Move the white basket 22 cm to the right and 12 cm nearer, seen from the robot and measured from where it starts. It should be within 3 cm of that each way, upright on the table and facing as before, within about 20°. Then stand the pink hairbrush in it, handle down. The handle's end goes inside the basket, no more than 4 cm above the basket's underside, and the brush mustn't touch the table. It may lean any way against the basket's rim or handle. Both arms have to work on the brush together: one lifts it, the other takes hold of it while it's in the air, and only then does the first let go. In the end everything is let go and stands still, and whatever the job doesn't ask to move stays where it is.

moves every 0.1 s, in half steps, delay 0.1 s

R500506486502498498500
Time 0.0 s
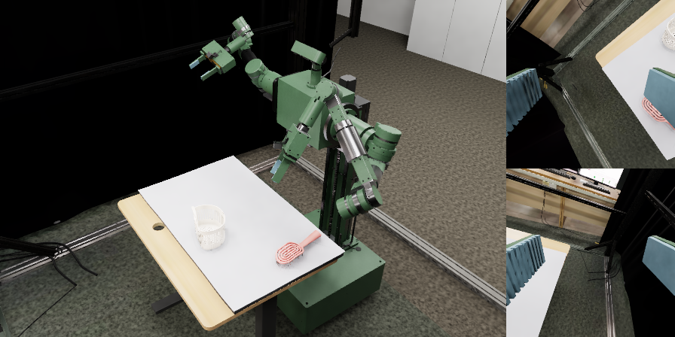C534 R437709744422539450439473574086e475716853 L513706543452581468499537593086e578704514

R501510469506494497500
R501522445511490494500
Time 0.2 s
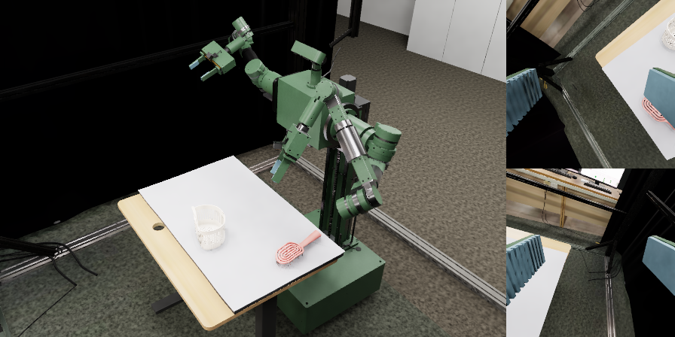C534 R437710742423539450438472573086e477712853 L513706543452581468499537593086e578704514

R501532423514486489500
R502544402520482487500
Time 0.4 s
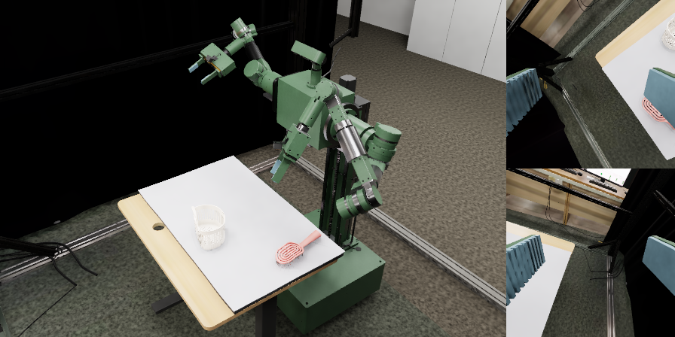C534 R437712735426543448434471569086e482699853 L513706543452581468499537593086e578704514

R504548390522480486500
R503554386524480486500
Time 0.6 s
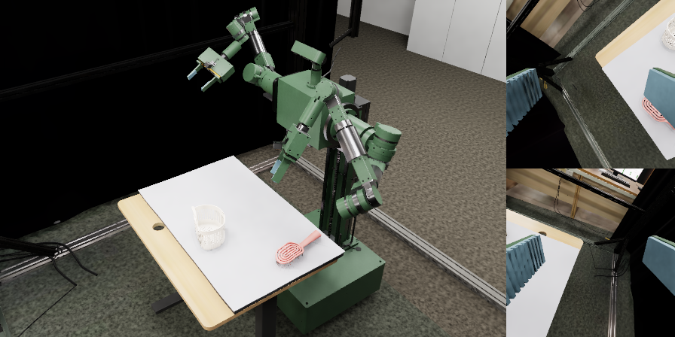C534 R437716724432550447428469562086e484679846 L513706543452581468499537593086e578704514

R503552384524478488500
R503552384524478486500
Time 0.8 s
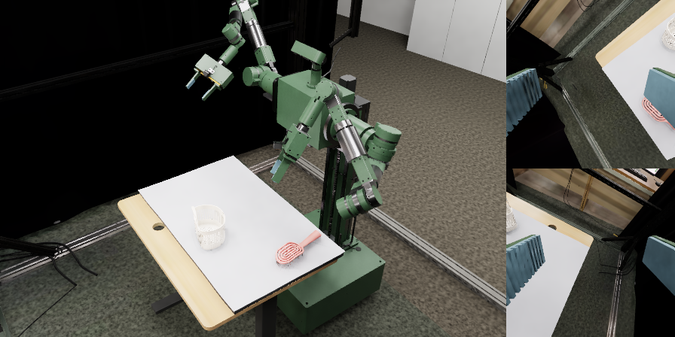C534 R438721712438557446422467554086e481658831 L513706543452581468499537593086e578704514

R503550384522480486500
R503548384522480486500
